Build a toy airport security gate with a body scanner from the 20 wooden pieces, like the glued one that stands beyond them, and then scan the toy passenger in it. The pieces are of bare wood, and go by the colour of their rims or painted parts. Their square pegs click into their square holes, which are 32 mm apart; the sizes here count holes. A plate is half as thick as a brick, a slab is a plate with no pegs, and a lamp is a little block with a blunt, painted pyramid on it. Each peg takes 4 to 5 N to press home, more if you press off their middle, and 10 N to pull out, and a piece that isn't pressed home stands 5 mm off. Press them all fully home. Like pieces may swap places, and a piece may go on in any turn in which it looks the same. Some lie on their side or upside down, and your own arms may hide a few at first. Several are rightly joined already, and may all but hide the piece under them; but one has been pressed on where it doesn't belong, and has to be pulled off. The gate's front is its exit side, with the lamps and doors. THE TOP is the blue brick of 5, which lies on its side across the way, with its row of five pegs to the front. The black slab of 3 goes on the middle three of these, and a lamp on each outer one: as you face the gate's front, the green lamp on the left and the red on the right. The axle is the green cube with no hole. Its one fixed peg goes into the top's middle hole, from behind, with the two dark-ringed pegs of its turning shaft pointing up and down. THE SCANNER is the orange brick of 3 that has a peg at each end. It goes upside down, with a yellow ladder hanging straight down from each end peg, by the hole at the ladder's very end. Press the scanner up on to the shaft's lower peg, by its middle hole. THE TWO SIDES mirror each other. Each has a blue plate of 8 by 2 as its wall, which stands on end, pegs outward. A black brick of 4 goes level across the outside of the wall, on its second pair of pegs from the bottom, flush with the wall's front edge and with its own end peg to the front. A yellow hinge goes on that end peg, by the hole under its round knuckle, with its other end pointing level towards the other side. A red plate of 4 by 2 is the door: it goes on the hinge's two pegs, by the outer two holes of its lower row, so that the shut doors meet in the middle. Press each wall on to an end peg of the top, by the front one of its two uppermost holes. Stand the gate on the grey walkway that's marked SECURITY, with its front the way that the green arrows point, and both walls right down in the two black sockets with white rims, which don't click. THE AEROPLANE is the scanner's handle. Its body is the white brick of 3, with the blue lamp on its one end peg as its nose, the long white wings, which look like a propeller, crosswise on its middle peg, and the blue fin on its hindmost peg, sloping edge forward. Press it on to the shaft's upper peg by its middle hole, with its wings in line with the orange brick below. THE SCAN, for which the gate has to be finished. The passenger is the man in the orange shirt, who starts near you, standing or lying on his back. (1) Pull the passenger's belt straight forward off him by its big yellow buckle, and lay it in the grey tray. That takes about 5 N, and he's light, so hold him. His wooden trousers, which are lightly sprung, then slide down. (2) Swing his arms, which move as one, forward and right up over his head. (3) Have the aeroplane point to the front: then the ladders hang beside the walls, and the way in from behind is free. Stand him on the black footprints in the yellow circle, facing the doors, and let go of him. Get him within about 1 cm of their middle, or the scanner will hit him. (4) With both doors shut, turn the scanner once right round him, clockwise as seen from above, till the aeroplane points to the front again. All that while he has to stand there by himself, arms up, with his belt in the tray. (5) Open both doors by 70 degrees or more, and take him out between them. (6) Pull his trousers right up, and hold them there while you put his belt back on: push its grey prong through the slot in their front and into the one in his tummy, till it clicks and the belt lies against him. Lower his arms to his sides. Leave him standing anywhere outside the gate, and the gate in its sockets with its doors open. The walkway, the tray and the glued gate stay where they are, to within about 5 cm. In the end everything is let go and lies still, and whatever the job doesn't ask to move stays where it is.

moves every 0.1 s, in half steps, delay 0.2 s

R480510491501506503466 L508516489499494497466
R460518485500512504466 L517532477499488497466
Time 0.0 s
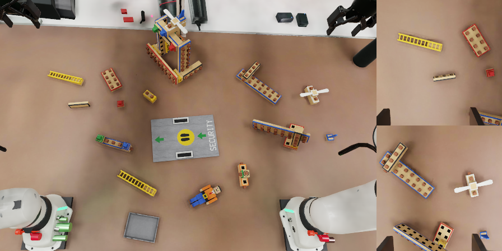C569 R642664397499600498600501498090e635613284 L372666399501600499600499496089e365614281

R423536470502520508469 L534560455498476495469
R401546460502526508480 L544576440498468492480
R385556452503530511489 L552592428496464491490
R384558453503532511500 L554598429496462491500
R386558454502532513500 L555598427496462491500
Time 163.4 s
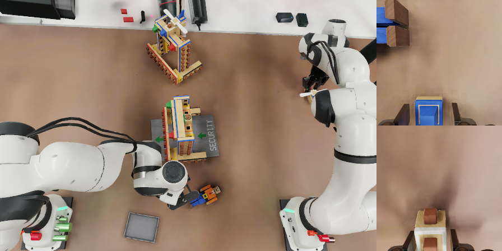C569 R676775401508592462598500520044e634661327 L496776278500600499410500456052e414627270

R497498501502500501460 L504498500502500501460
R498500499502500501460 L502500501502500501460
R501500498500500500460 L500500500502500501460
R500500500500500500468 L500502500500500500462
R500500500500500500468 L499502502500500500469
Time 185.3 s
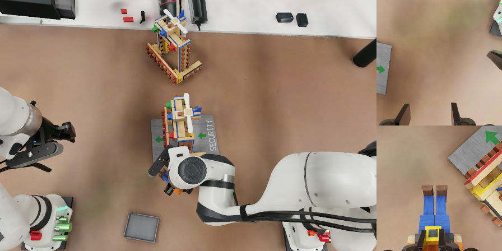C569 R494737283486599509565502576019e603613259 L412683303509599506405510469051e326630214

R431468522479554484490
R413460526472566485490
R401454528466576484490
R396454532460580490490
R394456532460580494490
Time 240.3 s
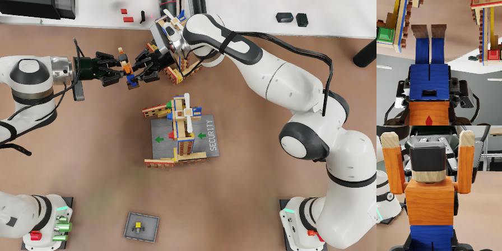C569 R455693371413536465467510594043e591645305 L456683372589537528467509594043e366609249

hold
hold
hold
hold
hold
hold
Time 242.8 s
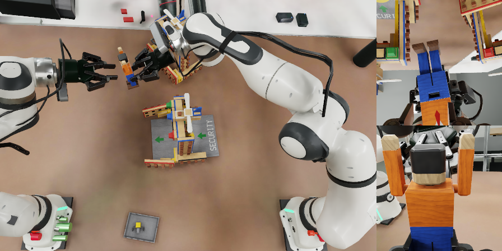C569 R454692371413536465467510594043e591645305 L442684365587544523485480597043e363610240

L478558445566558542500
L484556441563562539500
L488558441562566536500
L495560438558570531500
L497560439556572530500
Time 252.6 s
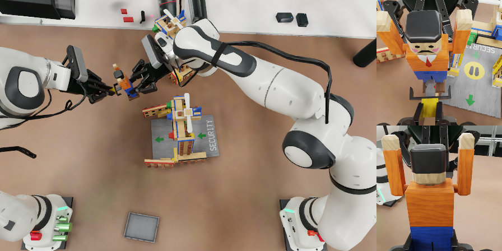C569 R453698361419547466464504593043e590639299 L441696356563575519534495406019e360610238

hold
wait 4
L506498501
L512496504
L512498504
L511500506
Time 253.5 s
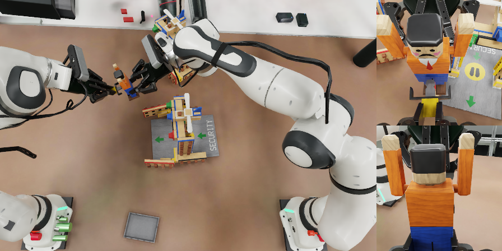C569 R453698361419547466464504593043e590639299 L441696356563575519534495406019e360610239

L512498504
L512498504
L512498504
L513500505
R499500497 L512500504
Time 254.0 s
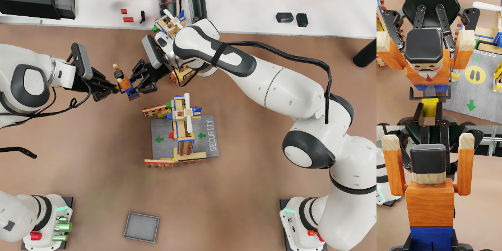C569 R453699361419547466464504593043e590639299 L444695357563575519534495406019e361610240

R496500495 L512500504
R494500494 L510500503
R492498493 L513496505
R490500493 L515496506
R492500493 L513498505
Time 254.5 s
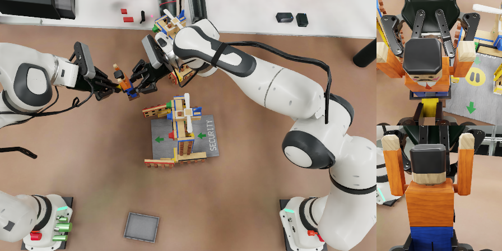C569 R453699361419547466464504593043e590639299 L446695358563575519533495406019e362610241

R500500500 L500500500
hold
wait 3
L500500500500500500517
L500500500500500500517
L500502500500500500517
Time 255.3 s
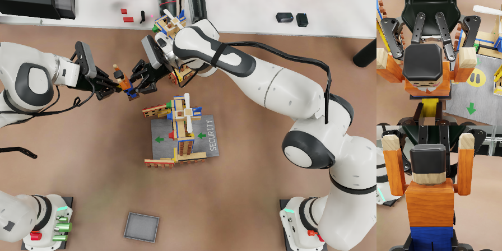C569 R453699361419547466464504593043e590639299 L446695358563575519534495406019e362609242

R504504505 L500502500500502500509
R504504505
hold
hold
hold
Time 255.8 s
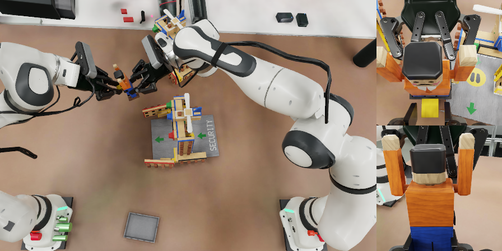C569 R453699361419547466464504593043e590639299 L447695358563575518533495406036e362609242

hold
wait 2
L490484497
L479470493
L481440494499498502518
L492422498499498502518
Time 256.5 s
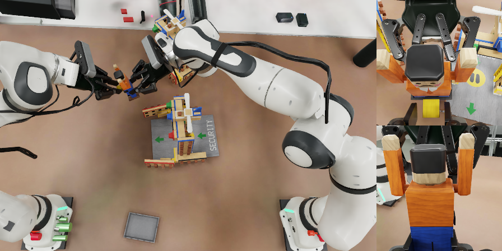C569 R453699361419547466464504593043e590639299 L446693358564575518533495406036e362610241

L511400506501498503515
L515390510501498503505
L523410512
L527436513
L534500516
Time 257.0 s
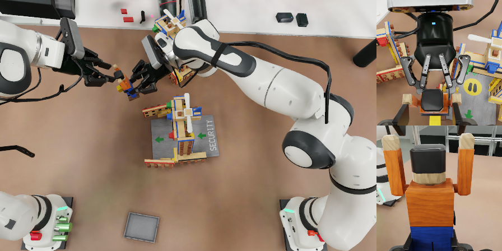C569 R453699361419547466464504593043e590639299 L447666359563575520534496406054e361610237

L539534516
L534546514
L527532510
L496514498
L474510488
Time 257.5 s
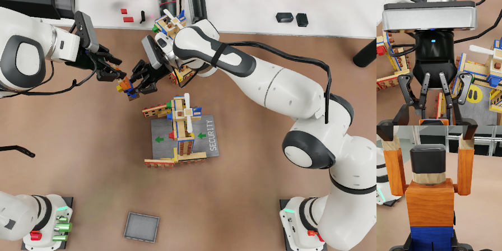C569 R453699361419547466464504593043e590639299 L455671363563576519534496406054e363609242

L459512483
L459516480
L463524485
L466526484
L473532487
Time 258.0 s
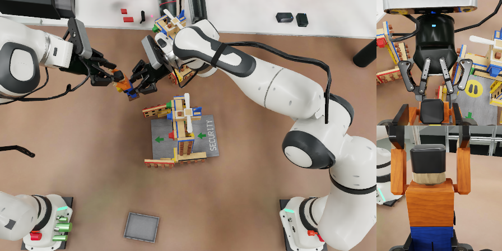C569 R453699361419547466464504593043e590639299 L448675360563575520534496406054e362610238

L479536489
L489542494
L497542496
L509542500
L515542506
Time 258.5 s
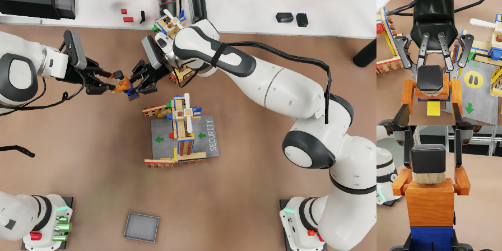C569 R453699361419547466464504593043e590639299 L443683357563575519534496406054e360610236

L525536509
L528530511
L527518510
L522510510
L511500506
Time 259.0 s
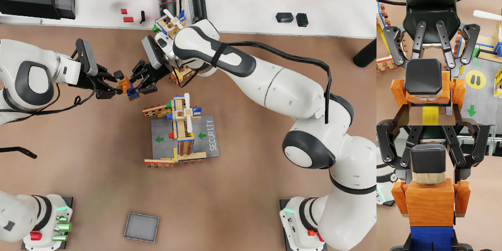C569 R453699361419547466464504593043e590639299 L449693359563576519534496406054e362609242

L504498502
hold
hold
L488486496
L477472492
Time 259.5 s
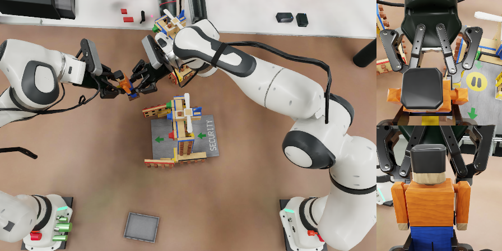C569 R453699361419547466464504593043e590639299 L451693360563575519534496406054e363609243

L462456486
L455452482
L462462486
L474474488
L488492496
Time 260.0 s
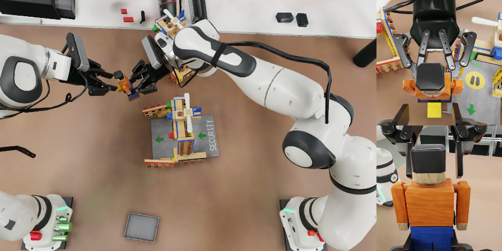C569 R453699361419547466464504593043e590639299 L443683357563575520534496406054e360610237

L495500497
R518508517
R535514532502502501490
R571526559501506503490
R591532572500506504490
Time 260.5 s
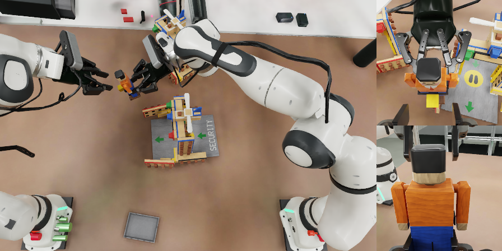C569 R456700364418547467464504593043e592639300 L441682357563575520534496406054e359611234

R609540577500506504490
R609542572500508504490
R607548567502510505490
R608548561502508505490
R615550557501508507490
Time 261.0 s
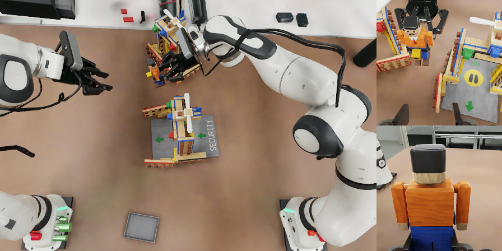C569 R483712385414545474472502596043e602638306 L441682357563575520534496406054e359611234

R617550557501508507490
R614556550501510507490
R611560546501510507490
R612566538500512509490
R613570531500512509490
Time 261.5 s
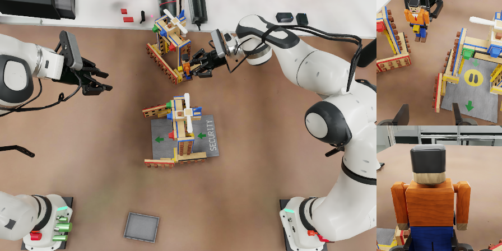C569 R514727400410540483481500598043e613640313 L441682357563575520534496406054e359611234

R608580524501512512490
R599588519501514514490
R564596507500514513490
R535596498501512512490
R502570496502504505490
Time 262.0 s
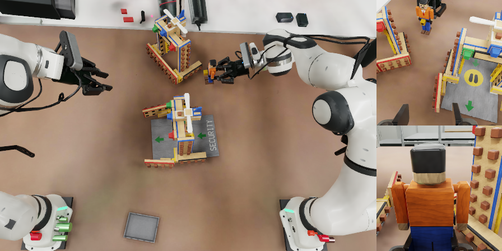C569 R542749407405530495494500600043e623646319 L441682357563575520534496406054e359611234

R497548501
R499514506
hold
hold
hold
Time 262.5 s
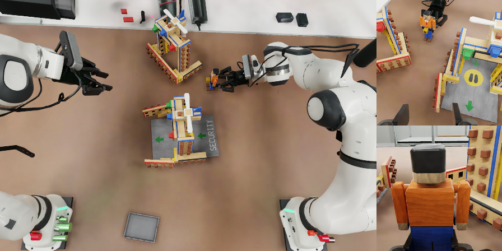C569 R543760406404528497496499600043e624654324 L441682357563575520534496406054e359611234

R499504497
R499508497
R499512497
R500512500
R499512502
R499510502
R500512500
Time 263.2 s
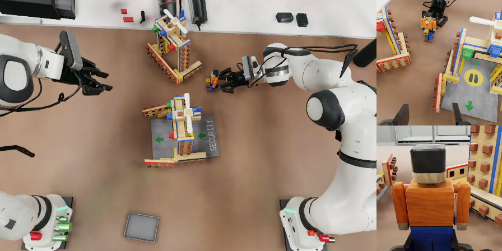C569 R543763406404528496496499600043e624655324 L441682357563575520534496406054e359611234

R499512502
R499506502
hold
hold
hold
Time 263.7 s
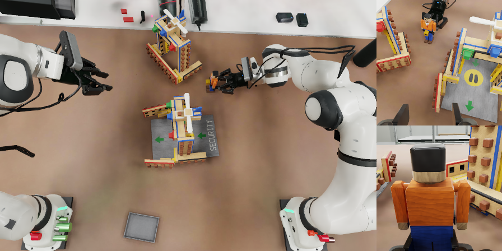C569 R543765406404528496496499600043e624657325 L441682357563575520534496406054e359611234

hold
hold
R498502499500502500514
R498502499500502500506
R500500500500500500506
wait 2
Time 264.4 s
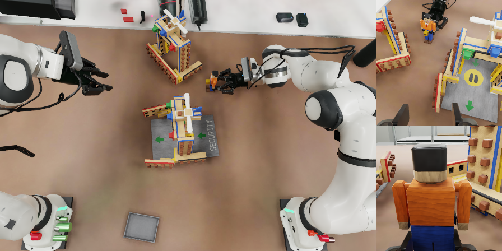C569 R542765406404528497497499600048e624657325 L441682357563575520534496406054e359611234

hold
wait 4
R522494501
R545488501
R574476501
R585472498
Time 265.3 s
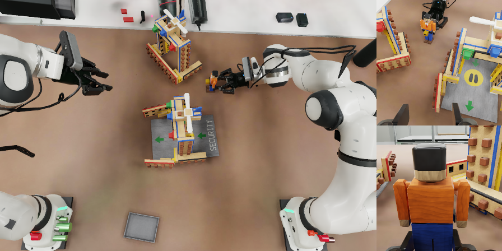C569 R547764406404528497496499600048e626656324 L441682357563575520534496406054e359611234

R567476498
R545484497
R514496499
hold
hold
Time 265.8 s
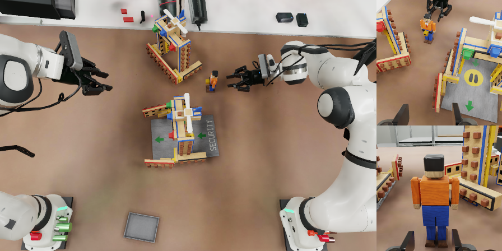C569 R562759407404528497496499600048e632652323 L441682357563575520534496406054e359611234

hold
hold
hold
hold
hold
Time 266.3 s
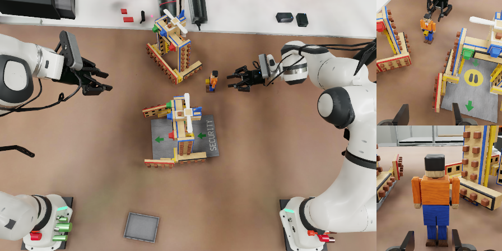C569 R562759406404528496496499600048e632652323 L441682357563575520534496406054e359611234

hold
hold
hold
hold
hold
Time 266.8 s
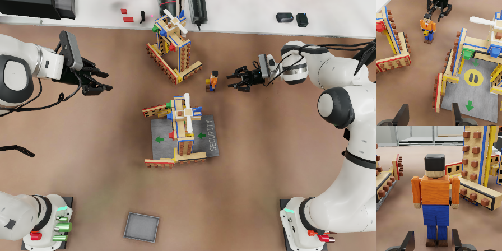C569 R562759406404528497496499600048e632652323 L441682357563575520534496406054e359611234

hold
hold
hold
hold
hold
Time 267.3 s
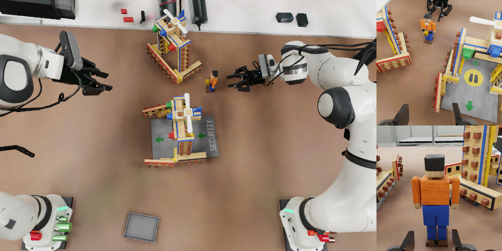C569 R562759406404528497496499600048e632652323 L441682357563575520534496406054e359611234

done
